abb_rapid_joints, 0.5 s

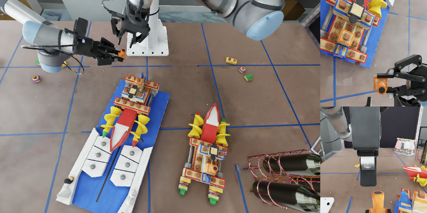R joints 29 -77 94 8 115 11, 322 -115 211, 1 92 -38, 100 -1 1, 32. L joints -23 -141 -109 -87 -110 -80, 309 -86 270, 0 -39 -92, -1 -92 39, 43. Camera 795 8 705, -42 7 -91, 6 100 5
T_ROB_R: MoveAbsJ [28.9,-76.7,93.5,7.8,115.0,11.0], vmax, fine, tool0;
T_ROB_R: g_MoveTo 31.7;
T_ROB_L: MoveAbsJ [-22.6,-140.8,-108.8,-87.2,-109.6,-80.1], vmax, fine, tool0;
T_ROB_L: g_MoveTo 43.1;

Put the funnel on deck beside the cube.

T_ROB_R: MoveAbsJ [28.9,-76.8,93.5,7.8,115.0,11.1], vmax, fine, tool0;
T_ROB_R: g_MoveTo 0.0;
T_ROB_L: MoveAbsJ [-22.0,-141.5,-101.3,-93.7,-108.5,-80.0], vmax, fine, tool0;
T_ROB_L: g_MoveTo 43.6;
